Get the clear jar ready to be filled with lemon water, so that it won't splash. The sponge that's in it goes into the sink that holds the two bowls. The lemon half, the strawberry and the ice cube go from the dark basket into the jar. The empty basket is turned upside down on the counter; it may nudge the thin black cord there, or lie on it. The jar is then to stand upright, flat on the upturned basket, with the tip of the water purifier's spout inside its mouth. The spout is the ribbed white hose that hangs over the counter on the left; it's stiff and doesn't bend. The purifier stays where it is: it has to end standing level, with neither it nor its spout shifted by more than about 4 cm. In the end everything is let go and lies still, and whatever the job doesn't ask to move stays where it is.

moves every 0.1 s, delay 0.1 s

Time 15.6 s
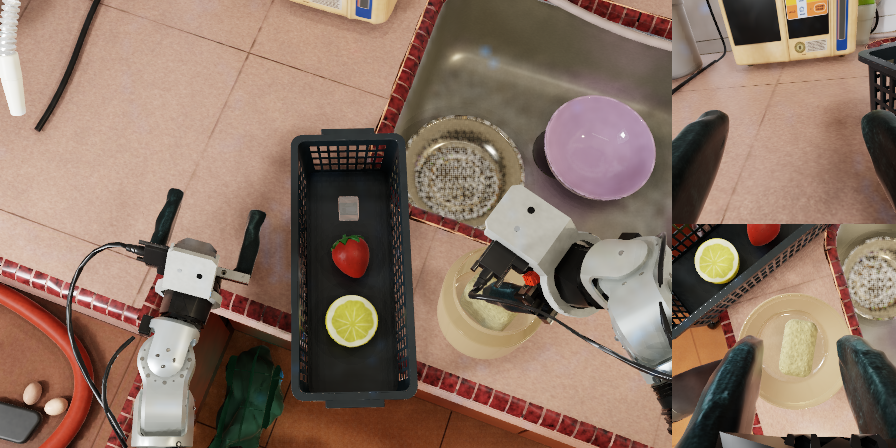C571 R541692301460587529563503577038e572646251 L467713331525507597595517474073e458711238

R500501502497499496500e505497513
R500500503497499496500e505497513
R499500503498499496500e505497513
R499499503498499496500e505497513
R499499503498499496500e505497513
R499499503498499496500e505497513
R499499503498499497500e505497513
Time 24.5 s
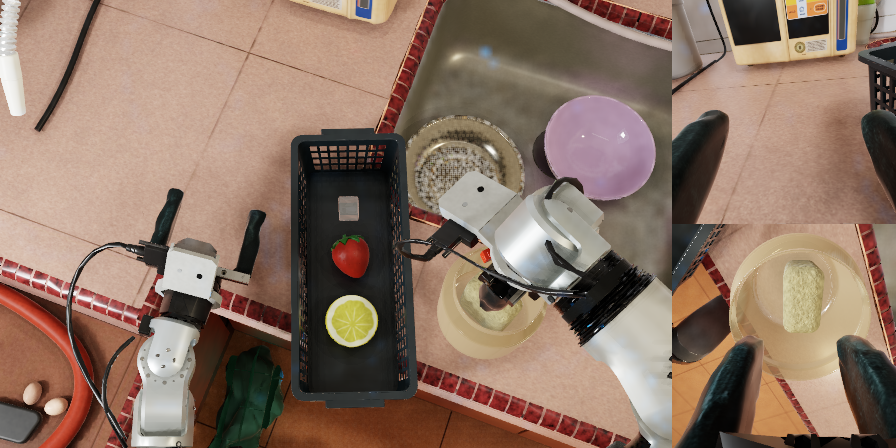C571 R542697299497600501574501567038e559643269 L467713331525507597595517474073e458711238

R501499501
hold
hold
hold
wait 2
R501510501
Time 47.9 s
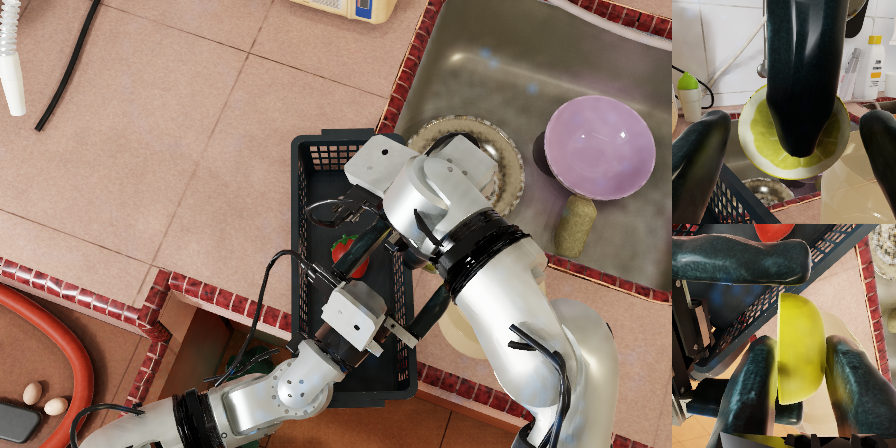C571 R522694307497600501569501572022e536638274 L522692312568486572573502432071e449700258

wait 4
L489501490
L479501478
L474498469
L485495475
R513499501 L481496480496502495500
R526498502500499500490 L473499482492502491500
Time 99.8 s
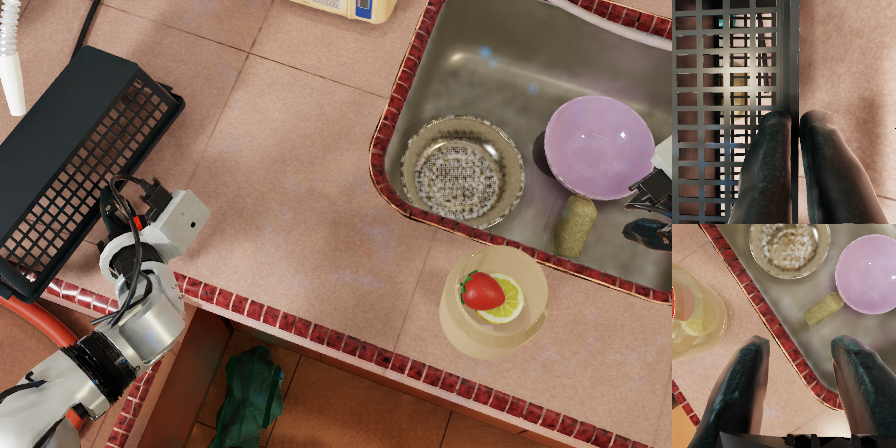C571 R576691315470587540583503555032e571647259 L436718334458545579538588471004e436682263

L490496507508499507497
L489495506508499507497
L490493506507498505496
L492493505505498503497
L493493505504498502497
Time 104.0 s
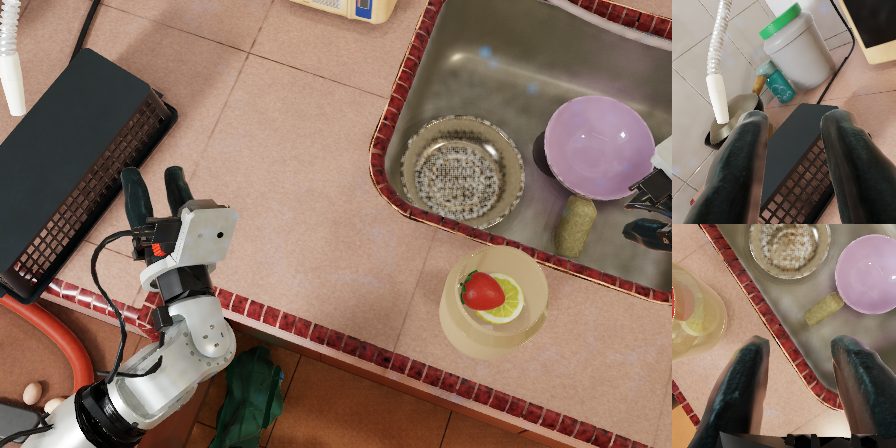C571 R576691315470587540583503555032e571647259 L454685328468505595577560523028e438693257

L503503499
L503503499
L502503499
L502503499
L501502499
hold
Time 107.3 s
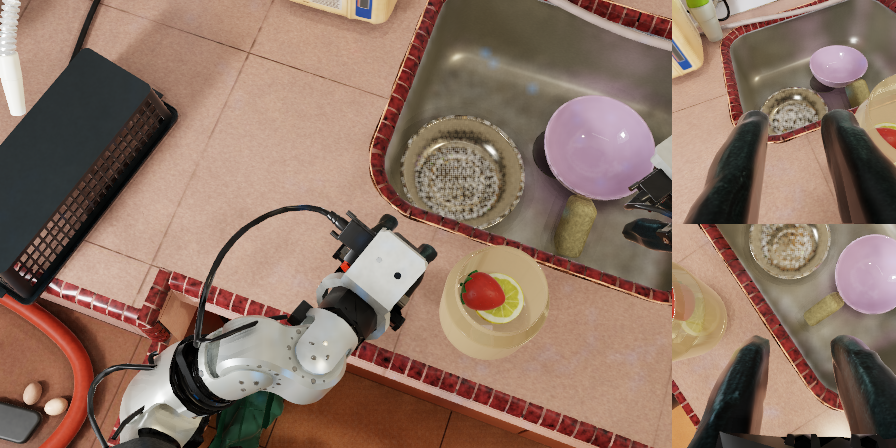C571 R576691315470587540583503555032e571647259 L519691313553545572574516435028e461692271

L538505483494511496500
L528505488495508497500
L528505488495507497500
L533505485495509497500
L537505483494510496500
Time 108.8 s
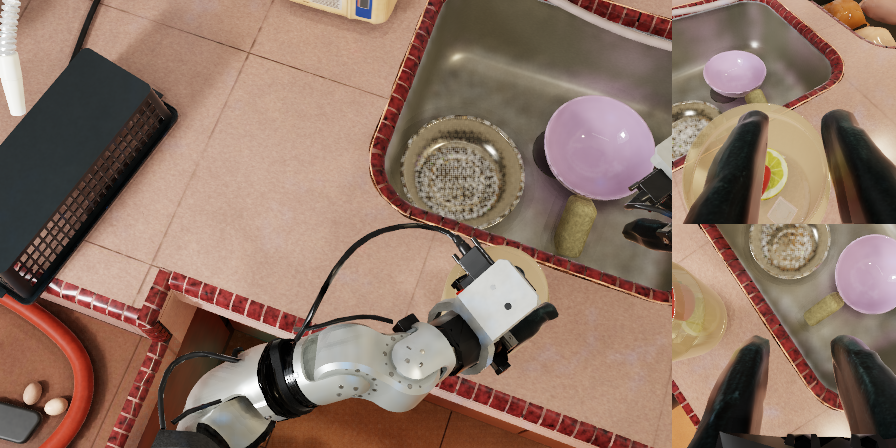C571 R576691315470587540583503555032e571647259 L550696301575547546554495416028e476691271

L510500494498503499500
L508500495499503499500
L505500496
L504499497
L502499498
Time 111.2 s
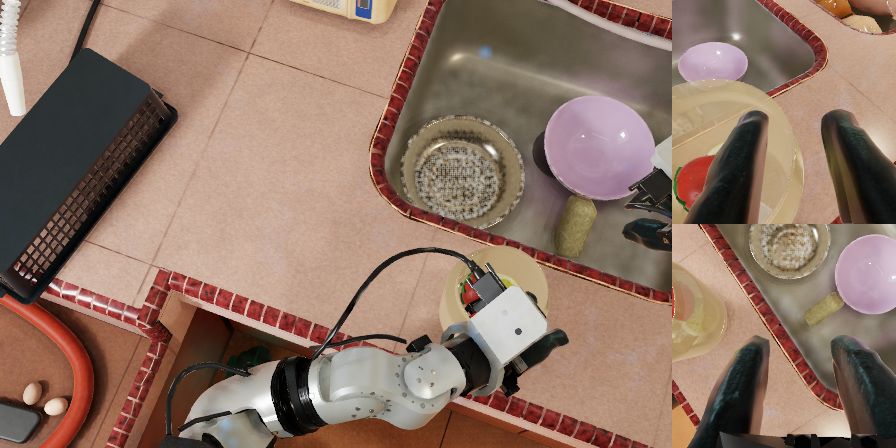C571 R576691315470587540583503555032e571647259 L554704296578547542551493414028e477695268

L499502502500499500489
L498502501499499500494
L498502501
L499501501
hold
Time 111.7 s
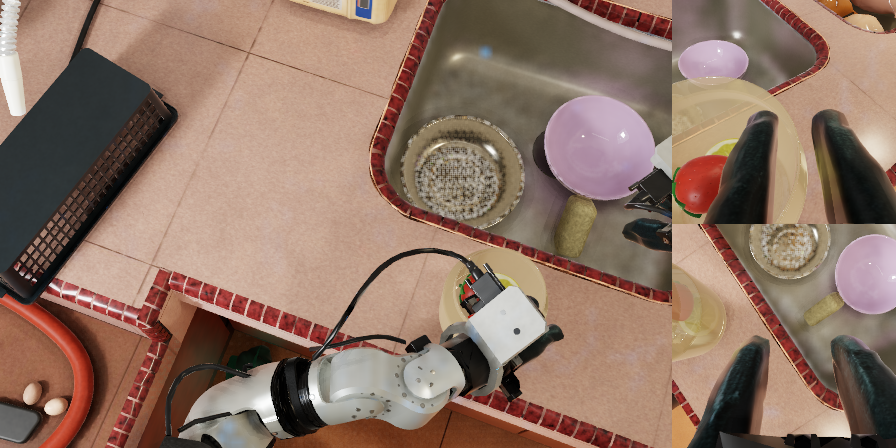C571 R576691315470587540583503555032e571647259 L553704296578547542551493414018e476695268

L499500501500500500482
L499501500500500500482
L499501500500500501491
L500500500500500501492
L500501500500500501492
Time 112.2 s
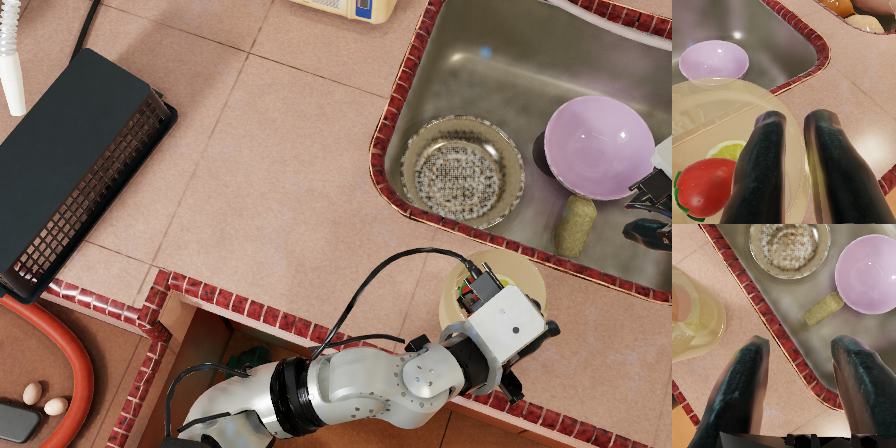C571 R576691315470587540583503555032e571647259 L553704296578547543551493414009e476695268

hold
hold
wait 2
L498487501500499499492
L496473502
L485469508498496495492
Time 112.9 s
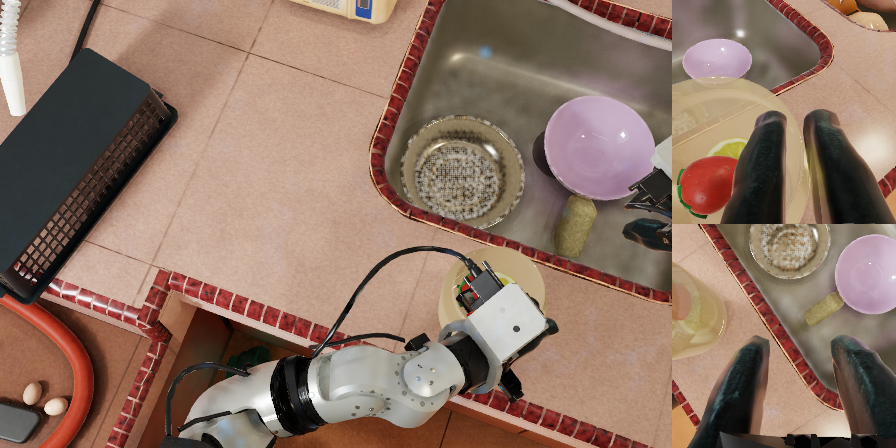C571 R576691315470587540583503555032e571647259 L552703297576548544553494415009e476695268

L476472512496494491493
L472480515496492490493
L471482516496492489493
L470482516496491489493
L467482518496491489493
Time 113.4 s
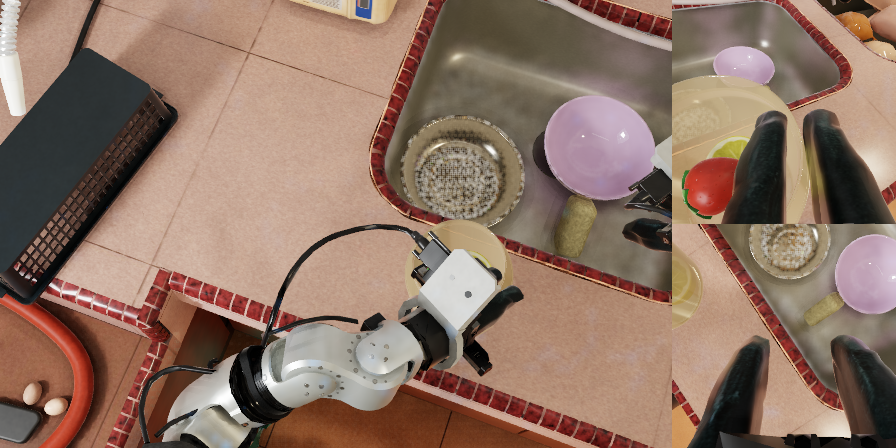C571 R576691315470587540583503555032e571647259 L541696304575544550561484423008e471695269

L467482518496491488493
L466482519497491488493
L468482518497491488493
L468482518497491488493
L467483518496491488493
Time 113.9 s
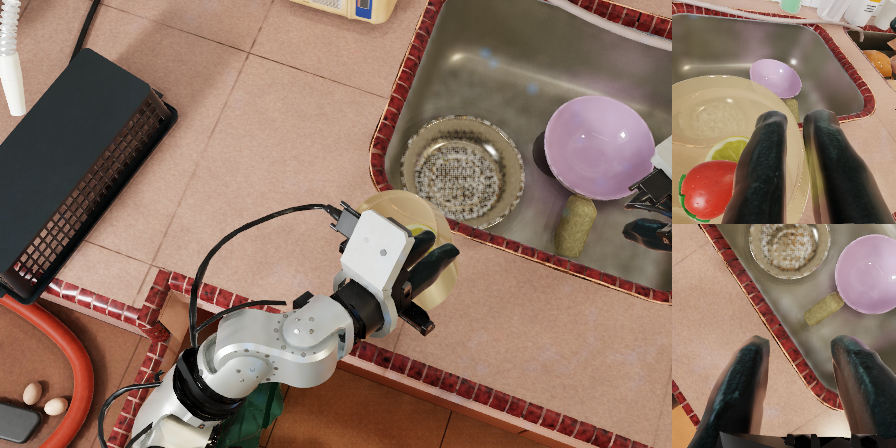C571 R576691315470587540583503555032e571647259 L525691312571537559570471434008e462698267

L466483519496490488493
L466483519496490488493
L466485519496490489493
L465487520496490489493
L464488520496490489493
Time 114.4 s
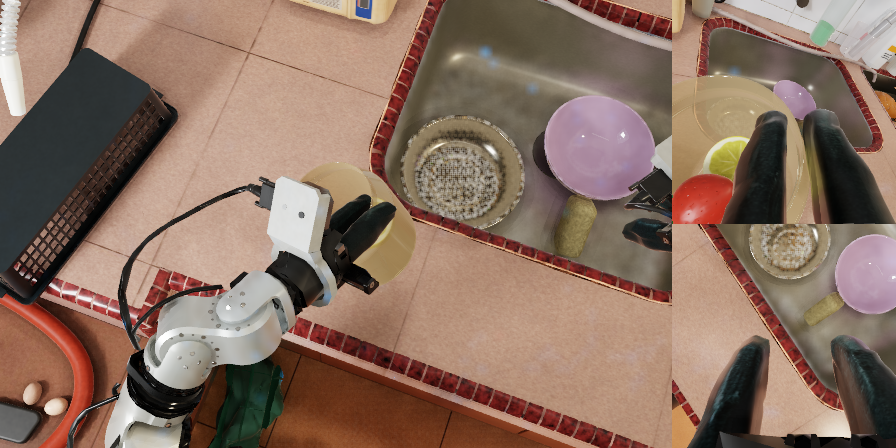C571 R576691315470587540583503555032e571647259 L509687320566532568574457449008e455698265

L464488520496490488493
L464488520496490488493
L464488521496490489493
L464489521497490489493e497498501
L464489520497490489493e499497502
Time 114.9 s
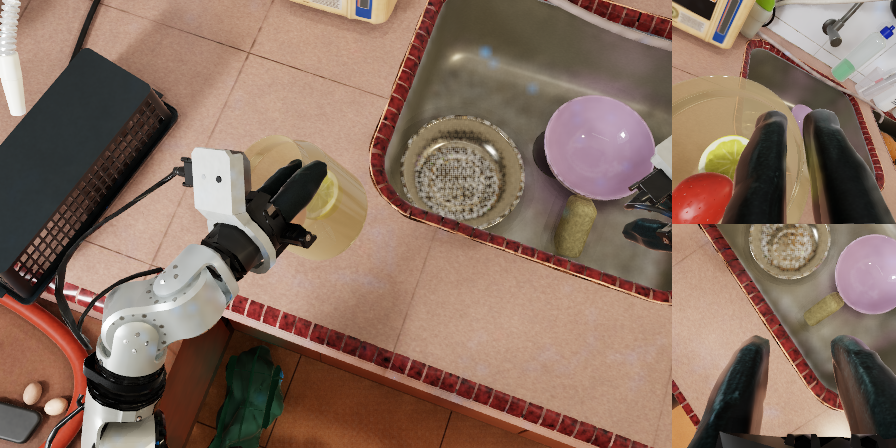C571 R576691315470587540583503555032e571647259 L493684329558528576574443465008e450697264

L464489520497490489493
L462490521497489490493
L464489520497490490493
L464488521498490489493
L464488521498490489493
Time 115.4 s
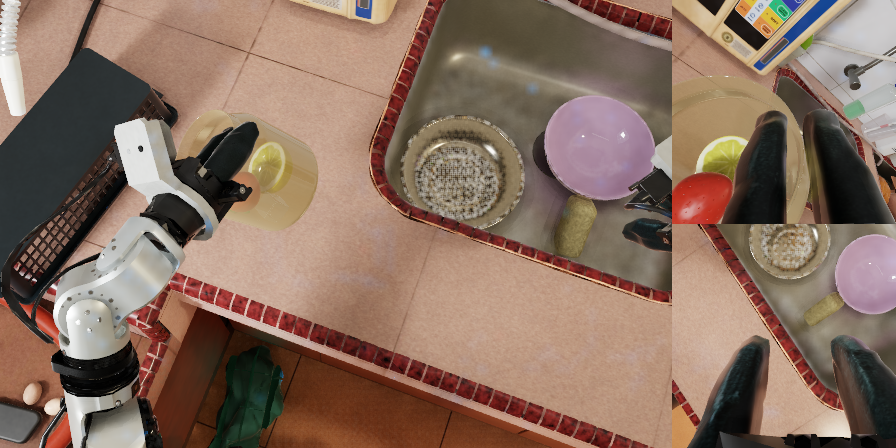C571 R576691315470587540583503555032e571647259 L477683338549527583570431482008e449694265

L464489521498490489493e500488510
L463488521497490490493e500486511
L463490520497490491493
L465492518497490492493
L476492513499493494493
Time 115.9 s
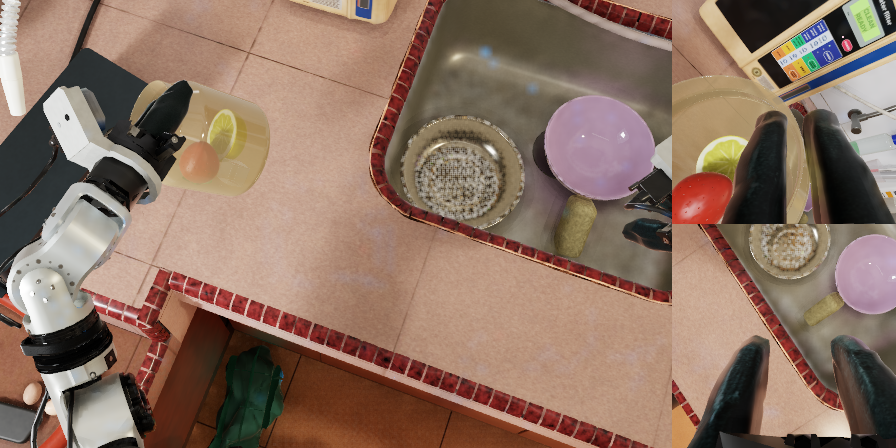C571 R576691315470587540583503555032e571647259 L461681346539527588560420498008e448689268

L480490512500494495493
L481489511501495496493
L481489510501495496493
L484490508501495496493
L487489507502496497493
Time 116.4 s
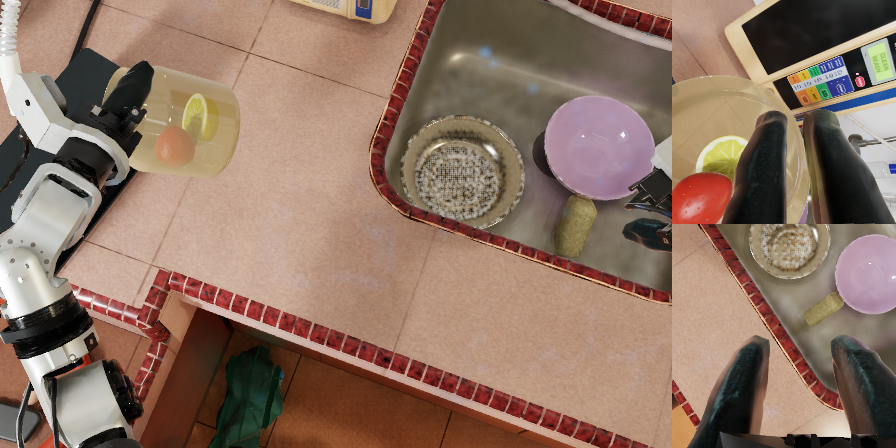C571 R576691315470587540583503555032e571647259 L453681351533528590554416506008e446684270

L489488506503497498493
L490487506503497499493
L491488505502497499493
L491488505502497499493
L491488505503498499493
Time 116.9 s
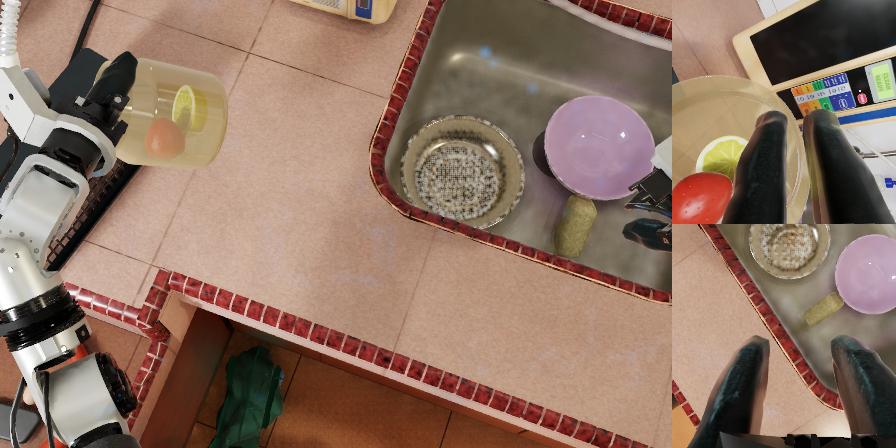C571 R576691315470587540583503555032e571647259 L449681353531529591550414510008e445682271

L493488504503499499493
L496489502503499500493
L498489501503499501493
L499488501504499501493
L499488501504500501493
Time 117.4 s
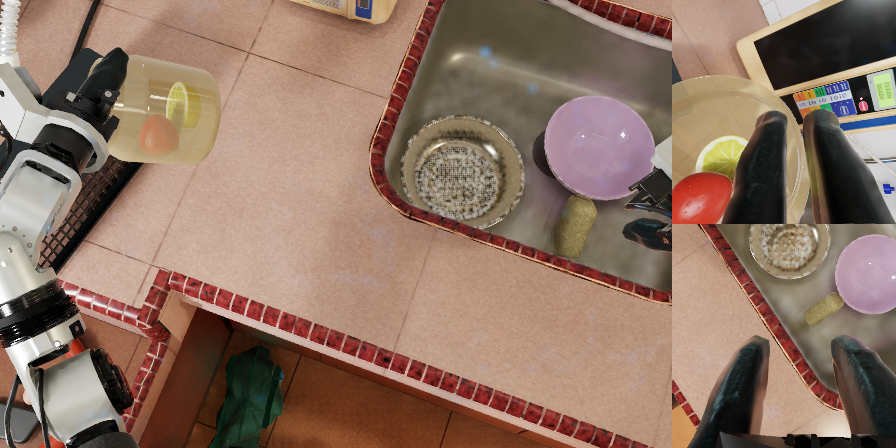C571 R576691315470587540583503555032e571647259 L447681354529529591549414512008e445680271

L499488501504500501493
L500491501
L500494500
L500495500
L500496500
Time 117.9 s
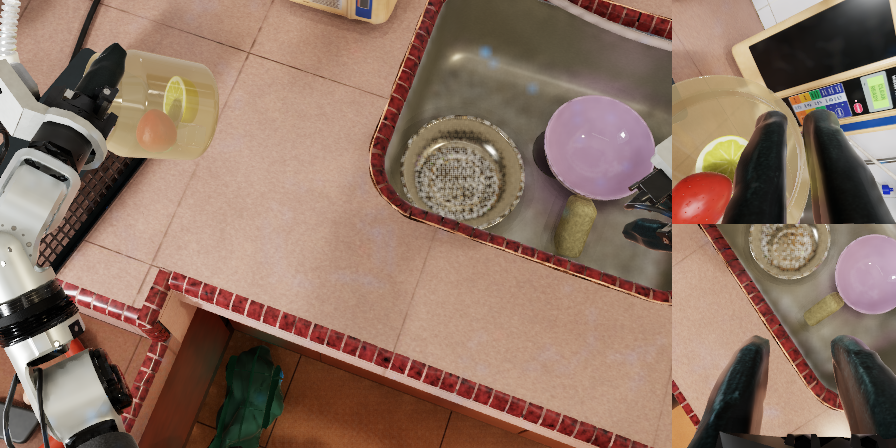C571 R576691315470587540583503555032e571647259 L447679354529527592550414510008e444680271

hold
hold
L497495497499502499493
L494492494498504499493
L485496493497503499493
L478503494498502499493
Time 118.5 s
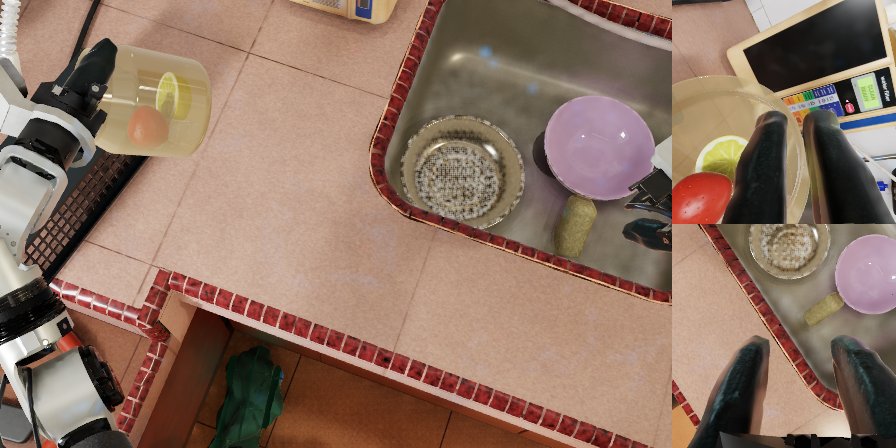C571 R576691315470587540583503555032e571647259 L445676353531527591550414508008e443676271

L474506495
L473509496
L478509497496501506493
L482508498494500512493
L487510499493499519493
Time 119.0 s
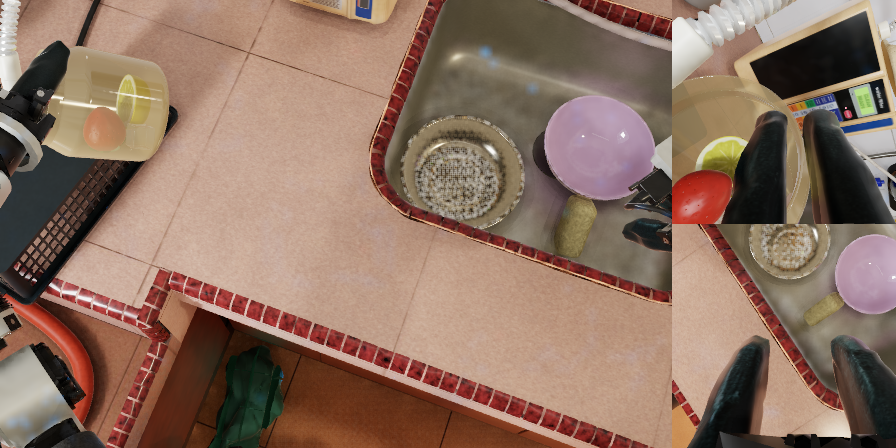C571 R576691315470587540583503555032e571647259 L436673351533527590552415506008e438666270

L484508501494497523493
L487507504495496525493
L489507507495495525492
L491507510496495525492
L493507510496495526492
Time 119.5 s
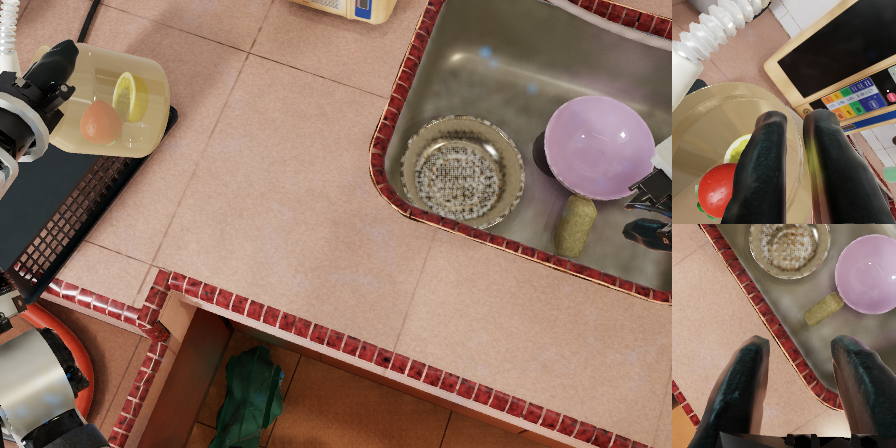C571 R576691315470587540583503555032e571647259 L435675353526541587575434509008e441659272

L491509509497495525492e510500506
L490509508497496526493
L486509507497496526493
L483511505497495527493
L480511500498494525493e497515500
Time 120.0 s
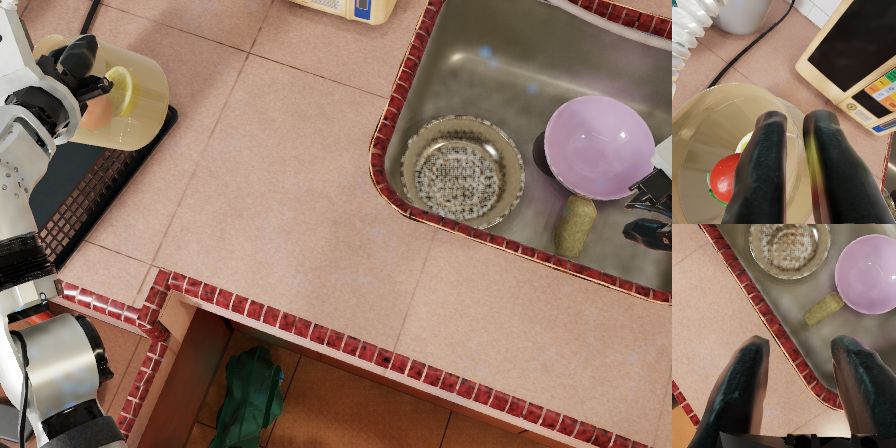C571 R576691315470587540583503555032e571647259 L437678356512551585592462509008e445659275

L479512496498494523492
L479513493497493520492
L477514492495492515492
L475516492495491512492
L474520492494491511492
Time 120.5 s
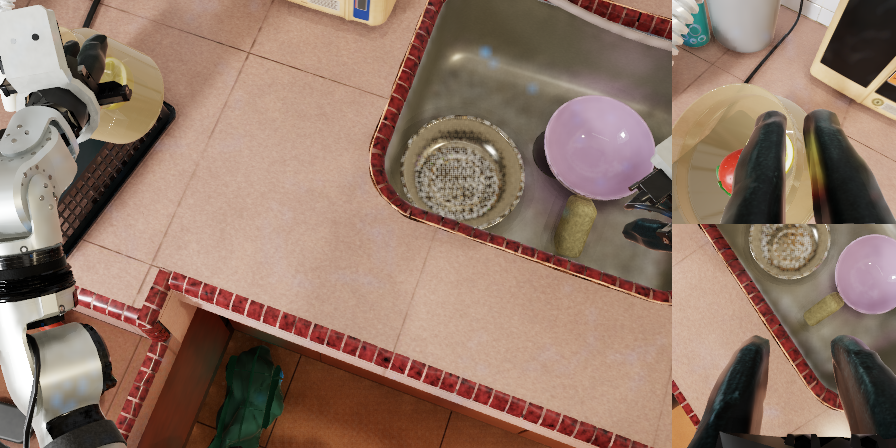C571 R576691315470587540583503555032e571647259 L438678357504550587598482506009e444664274

L473519492494491509492
L473521492494490508492
L472523492494490507492
L472523493494490506514
L472522492493490505514
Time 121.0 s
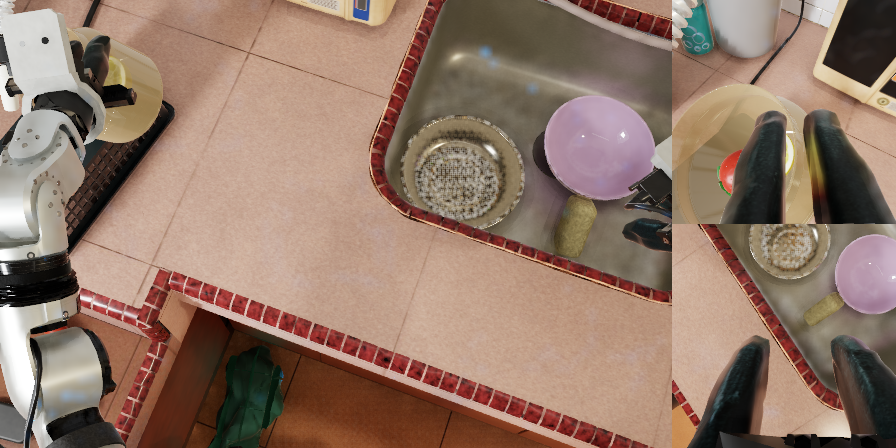C571 R576691315470587540583503555032e571647259 L438678357502548588599487505010e444666274

L473523492492491505510
L478522492492493504500
L479522492492493504500
L479522492492493504500
L480520492493493504500
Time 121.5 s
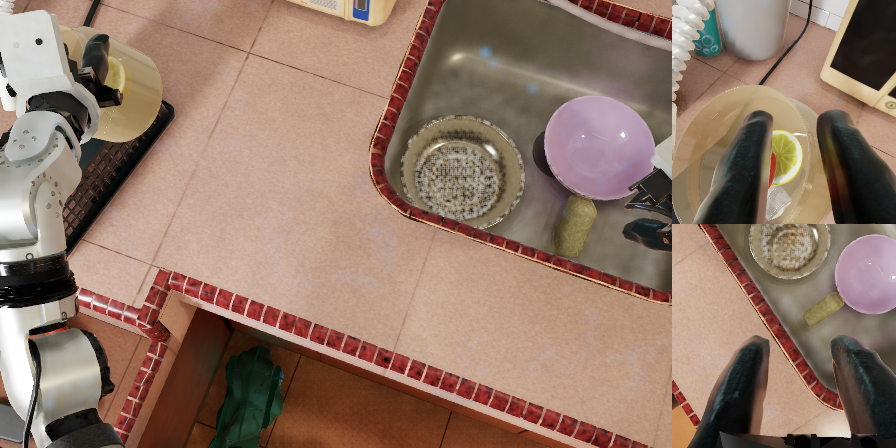C571 R576691315470587540583503555032e571647259 L437678357499547588599488507023e443666274

L481520493493493504500
L481520493493493503500
L481520492492493503500
L481520492492493503500
L482520492492493503500
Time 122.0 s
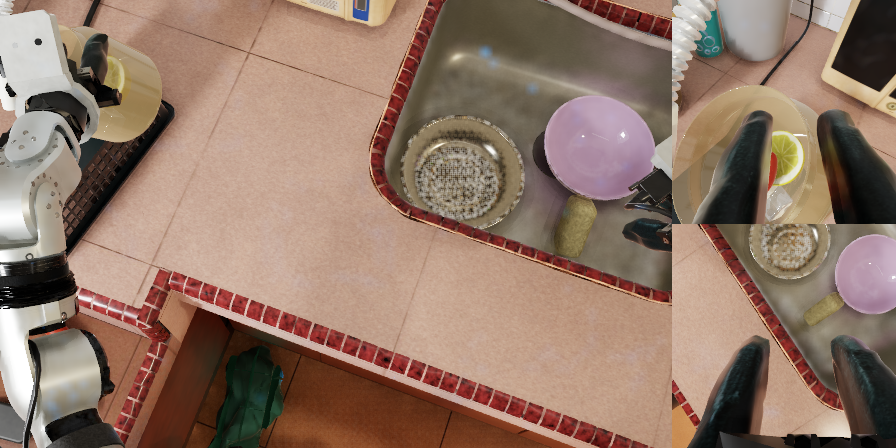C571 R576691315470587540583503555032e571647259 L436678357499547588599488508024e443666274

L482520493493493503500
L482520493493493503500
L482520493493494503500
L483521493492494503500
L483521493492494503500
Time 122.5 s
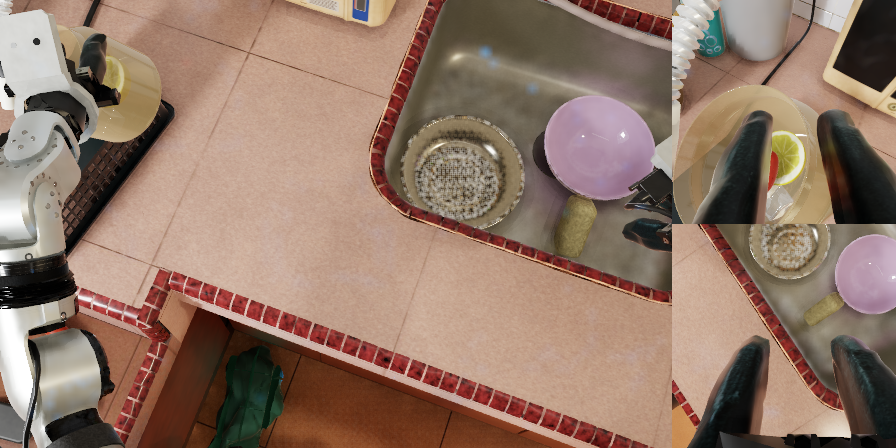C571 R576691315470587540583503555032e571647259 L436678357498547588599488508024e443666274

L483521493493494504500
L483520493493494504500
L484520493493494504500
L500500500500500500500
hold
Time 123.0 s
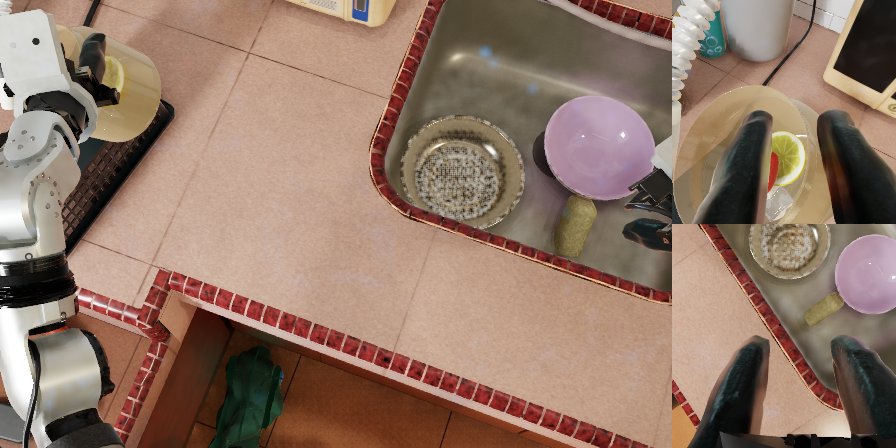C571 R576691315470587540583503555032e571647259 L436678357498547588599488509024e443666274

L498504499
L498504499
L497504499
L497504499
L497504499
L498504499
L498504499
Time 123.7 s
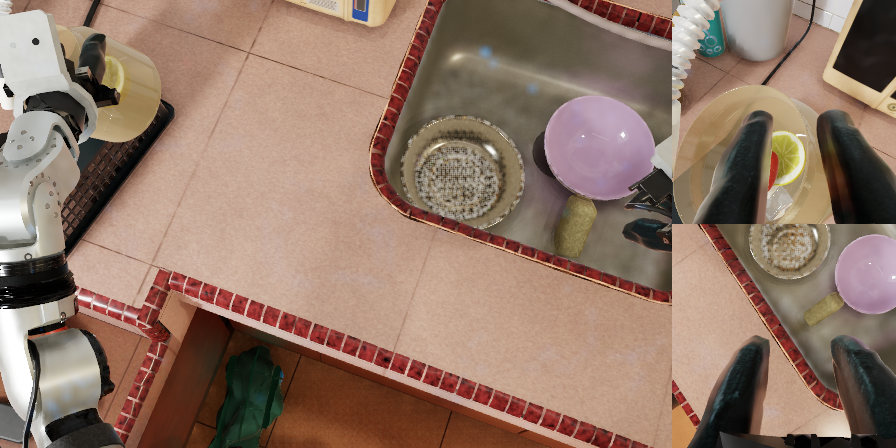C571 R576691315470587540583503555032e571647259 L436678357498547588599488508023e443666274

L498504500501500496500
L499503500502502491500
L500503501504503487500
L501503500504503485500
L501502501505503484495
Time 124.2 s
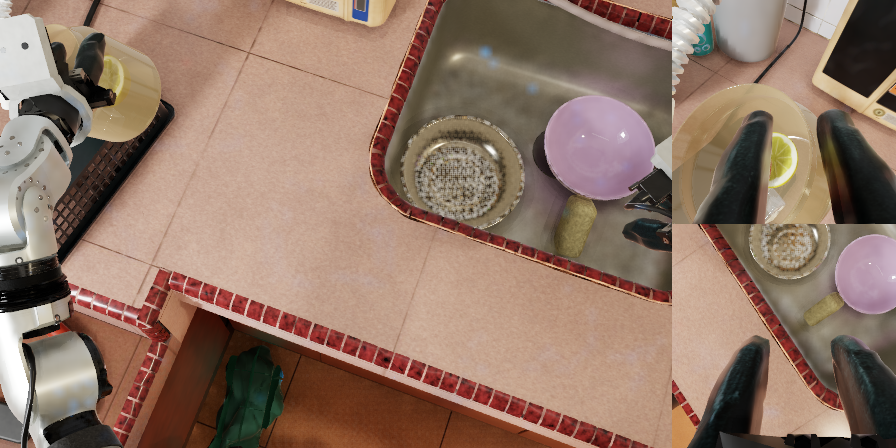C571 R576691315470587540583503555032e571647259 L436678358505543590597478505023e443668273

L502502501504504484495
L501502501504504484500
L500502500505504485500
L501502501505503485500
L501501501505503485500
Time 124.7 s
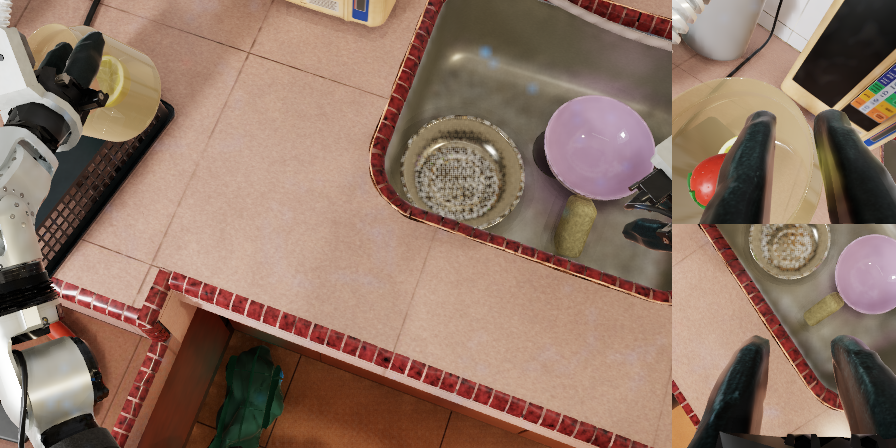C571 R576691315470587540583503555032e571647259 L437679358519534592590457497020e441669272

L500502501503502489494
L500501500501501494494
L499502500
L498502500
L498502500
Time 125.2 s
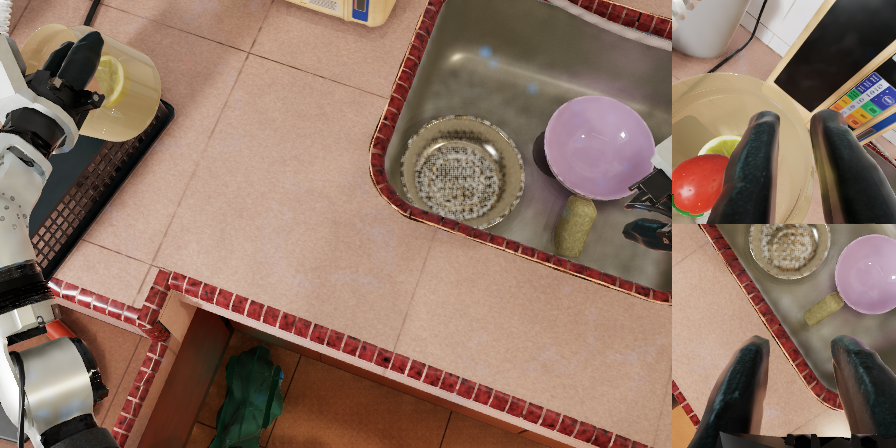C571 R576691315470587540583503555032e571647259 L438679359526528593584447492016e441669272

L498503500
L498502500500499500484
L498502500500499501484
L497504500499498501492
L497504500499499501492
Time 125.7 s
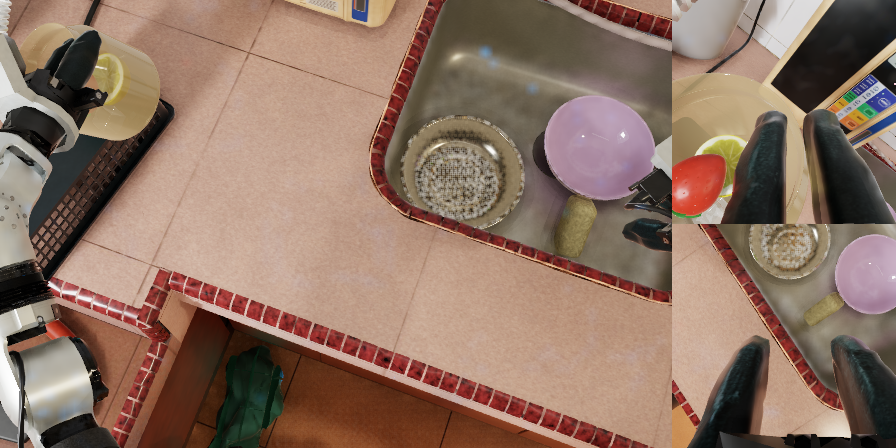C571 R576691315470587540583503555032e571647259 L438678359526526593584446492008e441669272

L497504500499499501493
L497505499
L498504499
L498504499
L497504500
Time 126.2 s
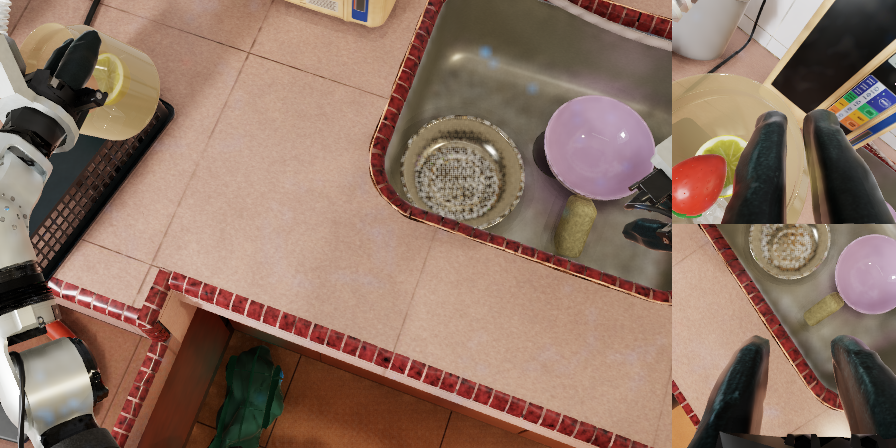C571 R576691315470587540583503555032e571647259 L438678359526526593584446492008e441669272

L497504500
L497505500
L498504499
L498504499
L498504499
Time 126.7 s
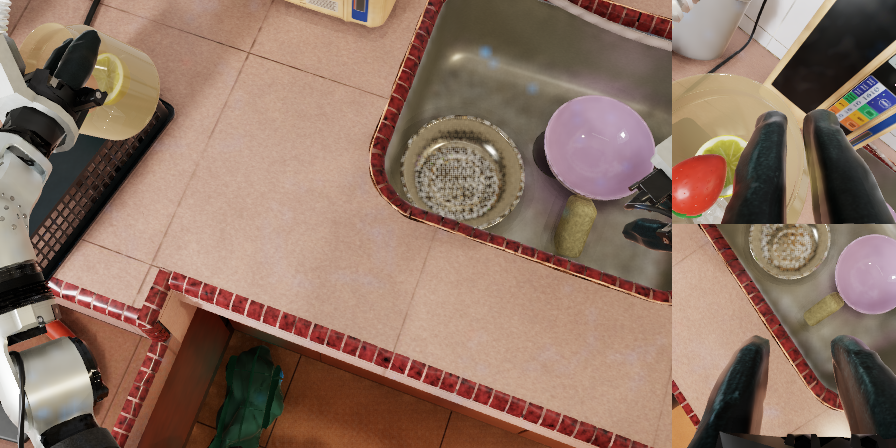C571 R576691315470587540583503555032e571647259 L438678359526526593584446492008e441669272

L498504500
L498504500
L497505499
L498504499
L498504499
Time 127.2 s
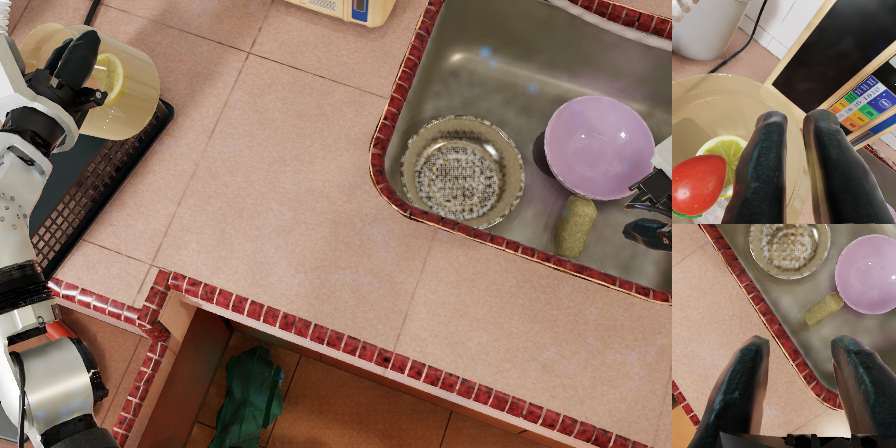C571 R576691315470587540583503555032e571647259 L438678359526526593584446492008e441669272

L501500500497500499493
L505495501495501498493
L504495498498501490493
L503495495502500484493
L502493492506499478493
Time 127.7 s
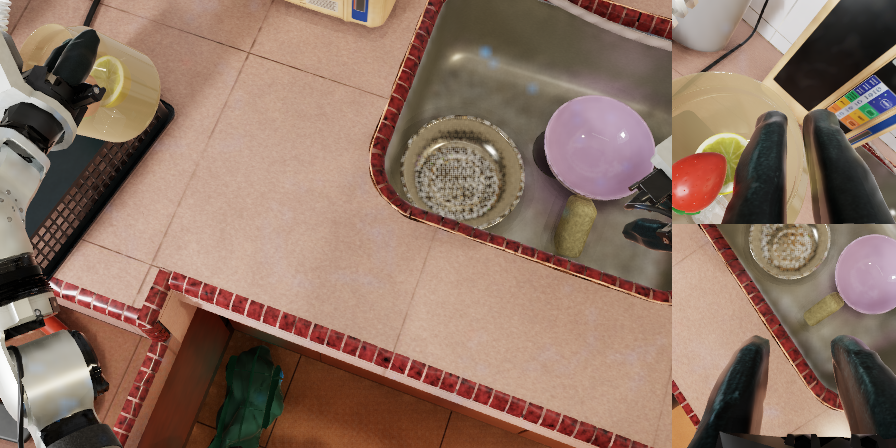C571 R576691315470587540583503555032e571647259 L438678358526528592581441495008e442667273

L501495491505499477493
L500496490505500477493
L499499490505500477493
L496499492503501482493
L496499495502502488493
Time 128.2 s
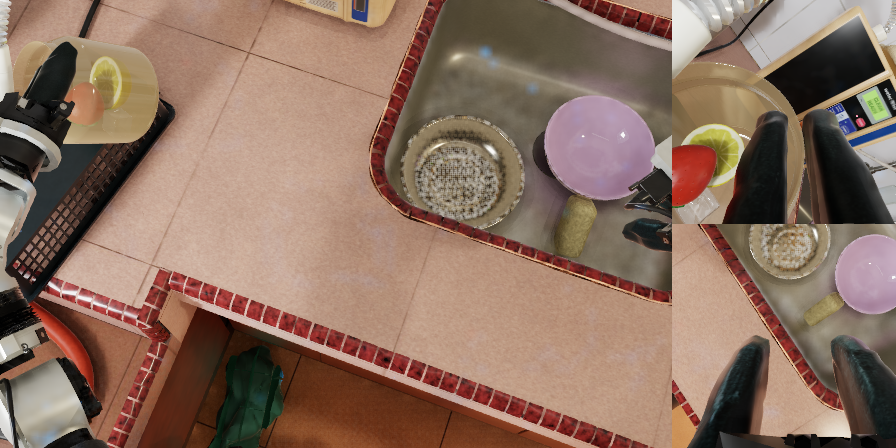C571 R576691315470587540583503555032e571647259 L434678354527513595559419494007e438676269

L501501497500503493493
L499500498500503496493
L498500498499503498493
L497500499
L497500499
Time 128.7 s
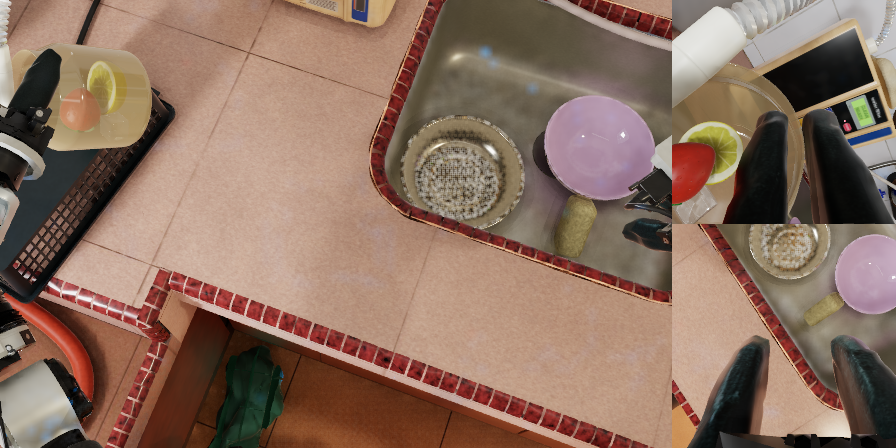C571 R576691315470587540583503555032e571647259 L431678353530511595551414494007e437674268

L496500500
L495499499
L495499500500500501494
L497499500
L500498501
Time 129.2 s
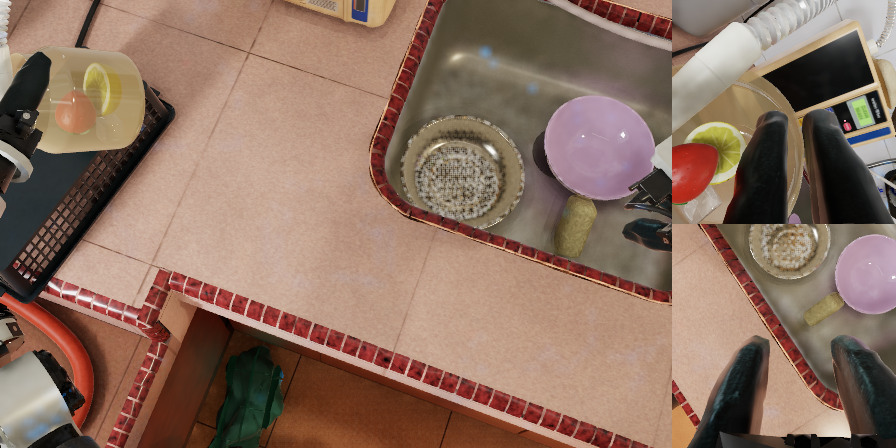C571 R576691315470587540583503555032e571647259 L429678352531511595550414494007e437669269

L501497501
L501497501
L501497501
L501497501
L501497501
L501498501
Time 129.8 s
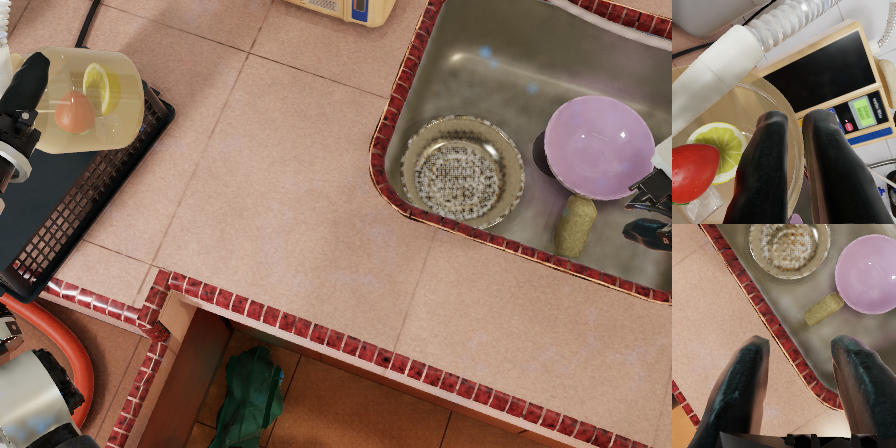C571 R576691315470587540583503555032e571647259 L429678352530512595551414494007e437668269

L501498501
hold
hold
hold
L502502503500499502494
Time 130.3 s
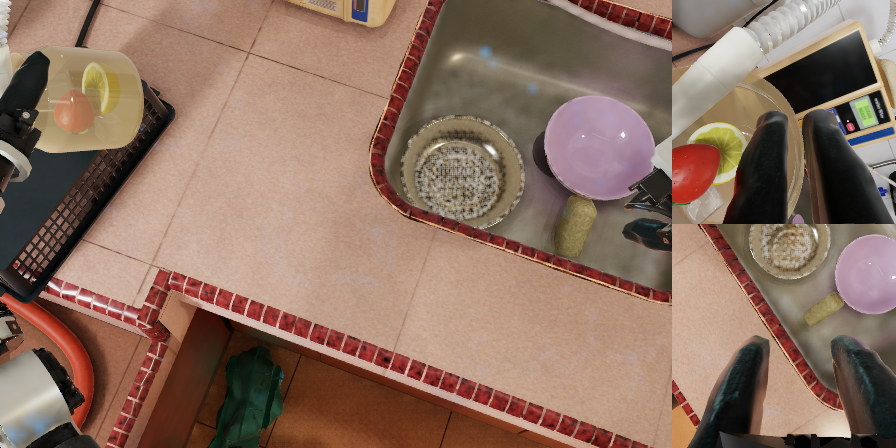C571 R576691315470587540583503555032e571647259 L429678352530512595551414494007e437668269

L503505505500498505494
L505503506499498508494
L506503506498498510494
L504503505496499511494
L501502503495500512494
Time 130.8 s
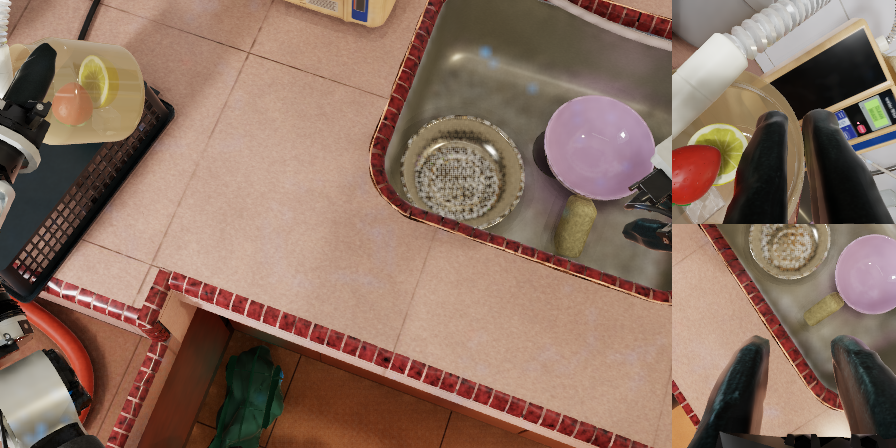C571 R576691315470587540583503555032e571647259 L430678355527514595560420495007e438670270

L499504502493500513494
L497505502493499514494
L497505502493499515494
L497506502493499516494
L499506502493500517493
